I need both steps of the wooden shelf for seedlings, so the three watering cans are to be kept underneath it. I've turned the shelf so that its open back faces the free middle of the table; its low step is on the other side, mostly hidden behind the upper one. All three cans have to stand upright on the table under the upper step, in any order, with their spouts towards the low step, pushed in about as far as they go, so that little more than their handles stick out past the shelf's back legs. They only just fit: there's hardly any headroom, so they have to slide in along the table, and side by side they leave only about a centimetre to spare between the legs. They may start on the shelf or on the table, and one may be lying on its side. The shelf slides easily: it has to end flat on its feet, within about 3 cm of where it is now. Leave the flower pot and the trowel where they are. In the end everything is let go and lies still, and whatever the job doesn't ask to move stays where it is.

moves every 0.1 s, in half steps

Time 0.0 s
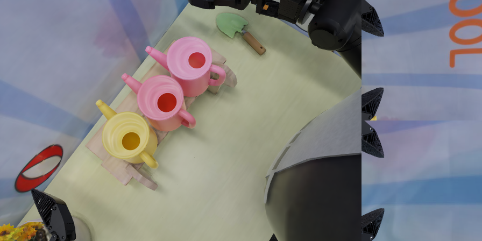C580 R503632367417526549551501586093e626624283 L433598240441526577580503560092e536621166

R511502486500498500460 L509512508503502500460
R520504471498496501460 L518524516504504499460
R533506455498494501460e569468493 L538546521503506497460
R541506443500494503475e587456496 L549550522502506499474e584450455
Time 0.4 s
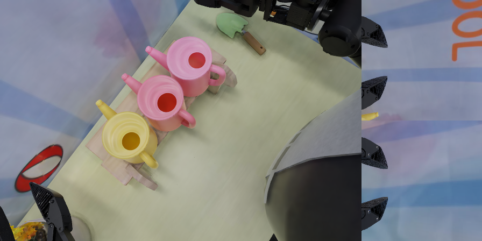C580 R508632361415524547549502587052e634621281 L438602243442522579581503558051e546618165

R543510439501492502489 L553556521500506497488e578440447
R541514436500490503500 L557558510494506499495
R541510436501490504500e574444489 L562552506496504501500
R544512436500490503500e574438499 L566550506496502501500e573420464
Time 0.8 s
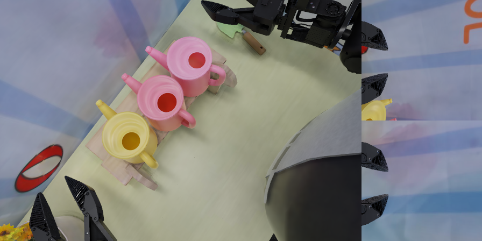C580 R516632349411519542543503590045e648611278 L448611245444522580582507556044e561606158

R527516457499492498500 L544534503e535434454
R526514456498494501500 L548538499496502498500
R530502442502492506500 L557534495498500504500
R537516431501490504500e546446493 L569542493498498501500e552414478
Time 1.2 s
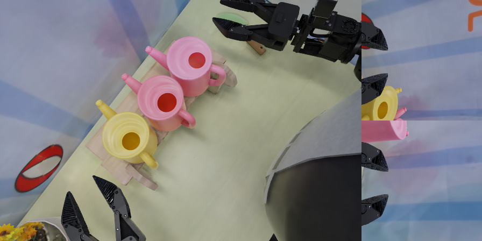C580 R522632338408515537538503592045e656602275 L458616244442522579582511556044e571593153

R524514457e533464509 L546532496e513432462
R522516454500494500500 L548534499499500496500
R526506440503494503500 L557532497503496500500
R533516430501492502500 L566542493504494499500e522438490
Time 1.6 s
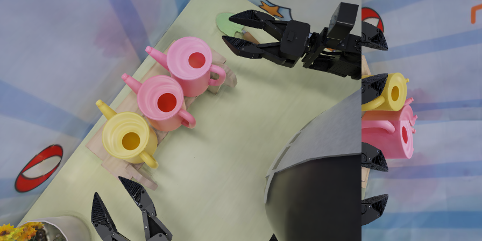C580 R527633328406512533534502594045e661595274 L468621244440520578580512558044e577582150

R522512457e517474499 L545532495e490452469
R519512456500494500500e514476501 L551534500502498496500
R522506438503492503500 L558530499507496499500
R528516426500492500500 L566542496510494497500e498478491
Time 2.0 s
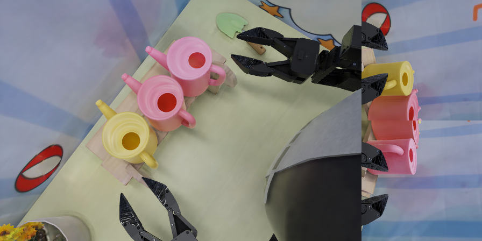C580 R531634317405510529529500596045e664590272 L478626243438516576578510562044e578575149

R518514455 L542530497505496496500e473486470
R513510462498496501500 L542530504506500495500
R513506456 L542524504509496498500
R515512455500496500500 L542532502507494497500e481508487
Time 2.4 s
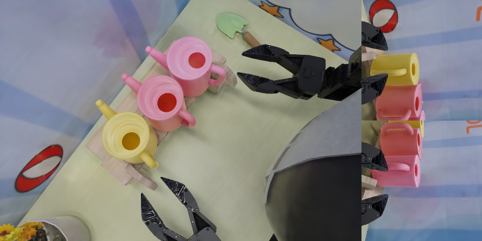C580 R534635308404509526526500597045e665587270 L486632243435513575576506565044e576574147

R512508464e508488507 L532522502509496498500e466508474
R510506471500498500500e508492509 L532518508506502498500
R505506475 L521512504
R506506482499498498500 L514508501504498499500e467508478
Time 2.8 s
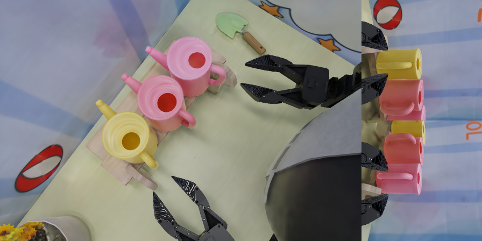C580 R535636303403509524525500597045e666585270 L491634243434511575575503566044e572575144

R506504485 L513508500e457510473
R503502485500498500500 L519510508503502497500
R503502485 L514508504
R504504486 L511508501504500499500e480510491
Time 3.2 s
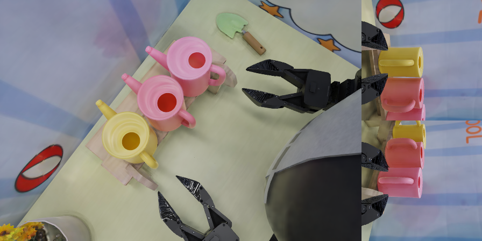C580 R536636300403509523523500597045e666585270 L494636243434510574575501566044e568577141

R504504486 L510508500e476512489
R502502490 L511508504
R502502496e503500507 L507502502
Re503500510
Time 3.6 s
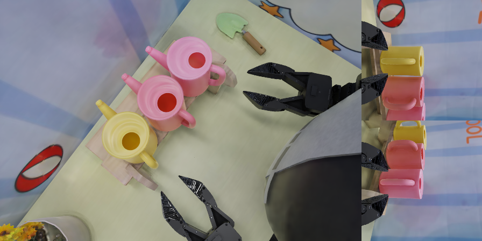C580 R537637299403509524524500597045e666584269 L495637243434509575575500566044e565578140

hold
hold
hold
R484500503
R471502505
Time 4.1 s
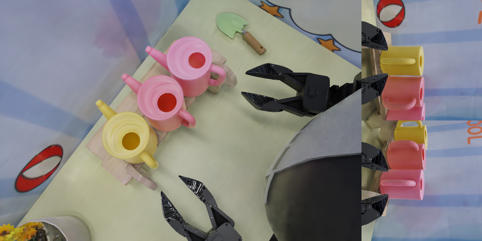C580 R535638299403509523524500597045e666586270 L495637243434509575575500566044e565578140

R453500512
R442500514
R459494510
R467494506e487526513
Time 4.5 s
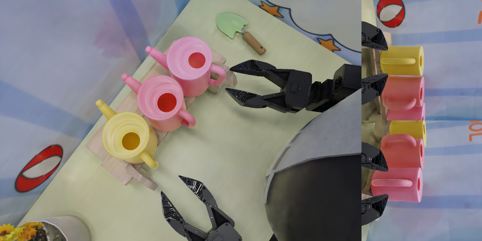C580 R526638301403509524524500597045e662592270 L495637243434509575575500566044e565578140

R465502508e485528517
R472496507
R481494505
R484498503
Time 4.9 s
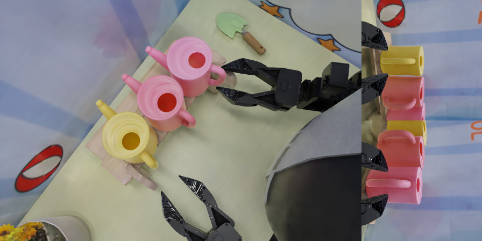C580 R522639302403509523523500597045e660596272 L495637243434509575575500566044e565578140

R490498503501500502460
R496498501500498500460e499504508
R499500498500498500466
R499498498500500500485
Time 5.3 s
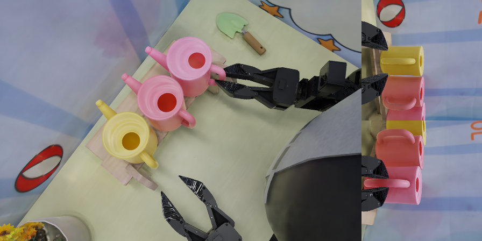C580 R521639302403509523523500597015e660597273 L495637243434509575575500566044e565578140

R500498500500500500486
R498498501500500500486
R498488501
R500476500
R500470500
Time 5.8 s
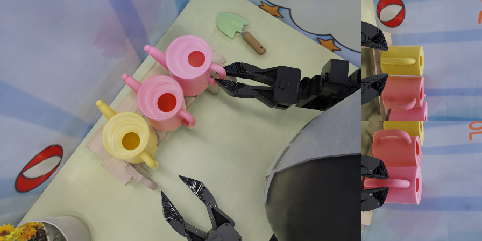C580 R520636302403509523523500597015e660596273 L495637243434509575575500566044e565578140

R500472500
R501482502
R503494500
hold
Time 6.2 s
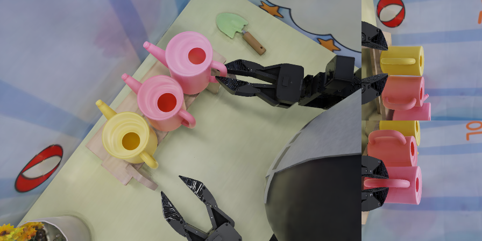C580 R521633302403509523523500597015e662594273 L495637243434509575575500566044e565578140

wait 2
R514486499
R530472499
R546464491
R557468482500502500490
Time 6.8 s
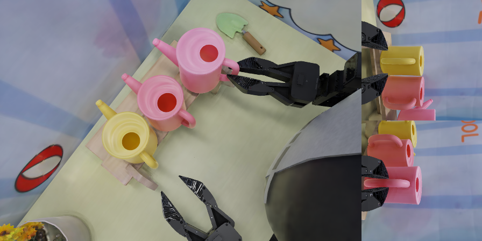C580 R527627301403508523523500597015e666586273 L495637243434509575575500566044e565578140

R552476481
R553490473
R556498465500502500490
R554510464
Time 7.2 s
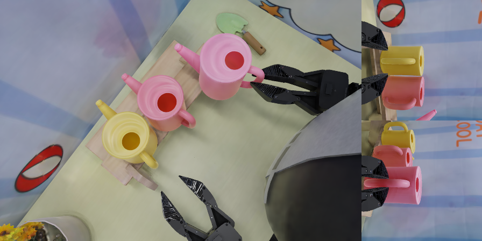C580 R538624295403507524524500597015e670575272 L495637243434509575575500566044e565578140

R548524464
R548532461
R542536463
R536544468497498497490
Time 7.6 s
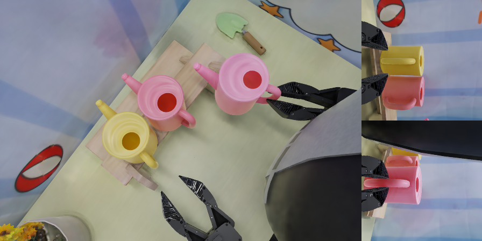C580 R547630288403508524524500597015e671572270 L495637243434509575575500566044e565578140

R533552468
R529550472500498500490
R520554476500498500490
R516564482500496500490
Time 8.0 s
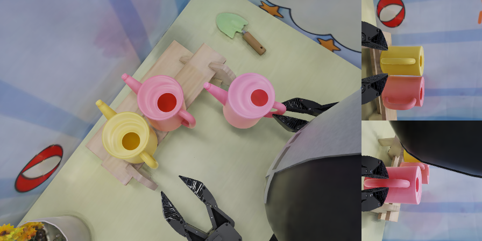C580 R553641282403509521521500598015e669577270 L495637243434509575575500566044e565578140

R513560484
R504562489
R498566488
R497560493
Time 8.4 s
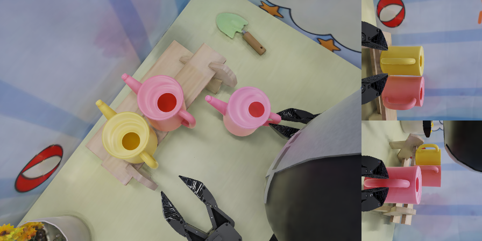C580 R555654279403509520521500598015e665587269 L495637243434509575575500566044e565578140

R492556493500504500490
R488550494500506500490
R485542494500506500490
R487532497
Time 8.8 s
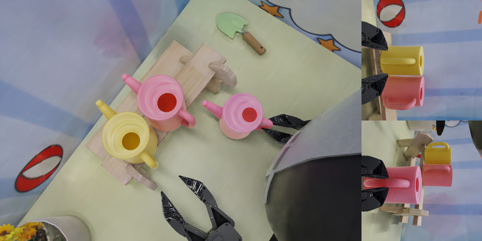C580 R554664278403509524524500597015e659595268 L495637243434509575575500566044e565578140

R490526498498504501490e483530511
R490520498500506500490e486526514
R489516493
R491514495500502500490
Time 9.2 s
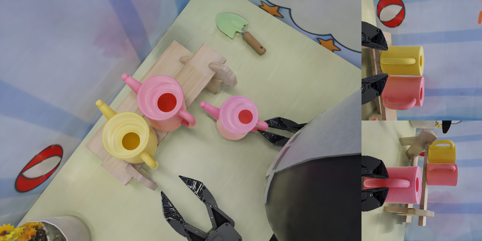C580 R552668278404510526526500596015e657599269 L495637243434509575575500566044e565578140

R492514499500504503490
R490510498500504503490
R490514498
R492508499500504500490e494512515
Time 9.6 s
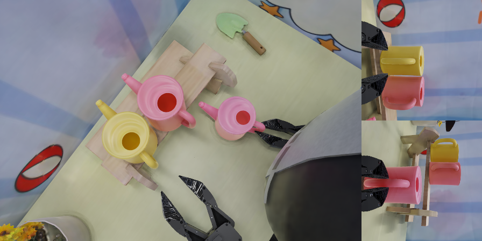C580 R551671278405509529529500596015e654602268 L495637243434509575575500566044e565578140

R494502499e498508517
R495498494
R496498498
hold
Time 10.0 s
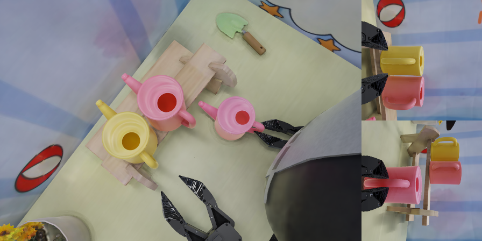C580 R551671278405509530530500595015e654603270 L495637243434509575575500566044e565578140

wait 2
R488500504
R480502511500502500490
R467502519500506500490
R456502522498508501490
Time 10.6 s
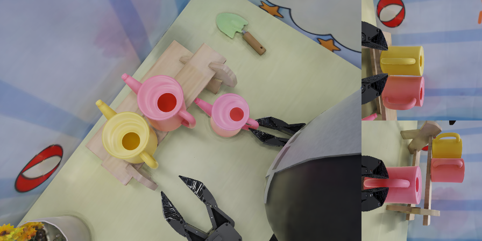C580 R547672280406510532532500595015e653604270 L495637243434509575575500566044e565578140

R458498521500508503490e483522511
R464500519501508502490e485520517
R472500510
R478500508
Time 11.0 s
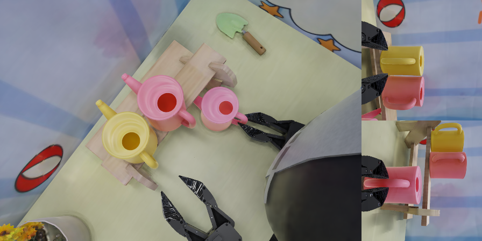C580 R540672284407509536536499593015e650607271 L495637243434509575575500566044e565578140

R489500506498502501514
R494498502498502501506
hold
hold
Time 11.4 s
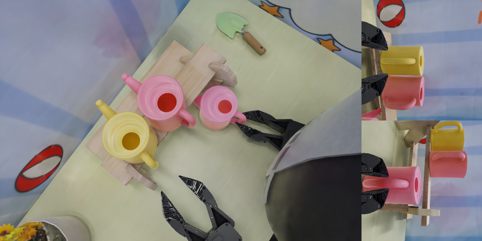C580 R539672284407509536536500593021e650608271 L495637243434509575575500566044e565578140

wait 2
R494502502
R489502506500504500500
R479504515500508500500
R470504524500508500500e487518519
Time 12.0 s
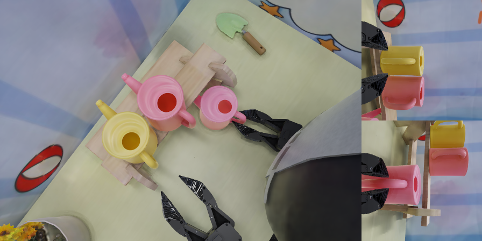C580 R536673286409509540540501592021e648609270 L495637243434509575575500566044e565578140

R460502533500508500500e485522525
R451496532501506502500
R451494529501512502500
R456496525501514502500
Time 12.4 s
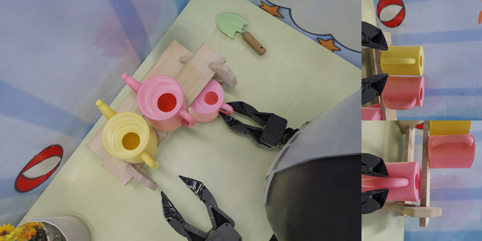C580 R527673292412509546547500589021e643613272 L495637243434509575575500566044e565578140

R467496519501512502500e479518512
R474500519500510500500e481518521
R474500509500508500500
R478498508500508500500
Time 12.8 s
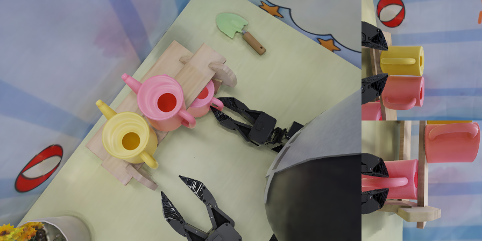C580 R522673296416509553554500584021e639616273 L495637243434509575575500566044e565578140

R482500507500506500500e486512514
R486500509500506500500e488514523
R487498503
R488500502502504499500
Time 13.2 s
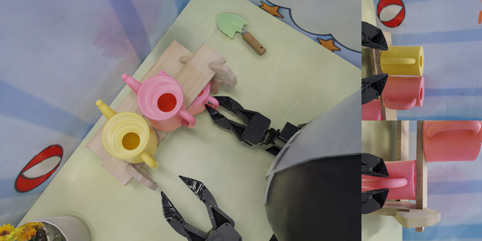C580 R519673297418509557557500582021e637618275 L495637243434509575575500566044e565578140

R489502506502506499500
R488500507500506500500e485512520
R495502507e492510525
R494498499
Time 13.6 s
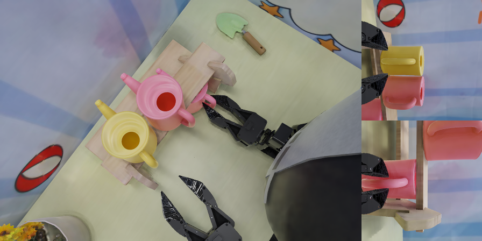C580 R518673298420509559559500580021e635620277 L495637243434509575575500566044e565578140

hold
hold
hold
R501500502501500502487
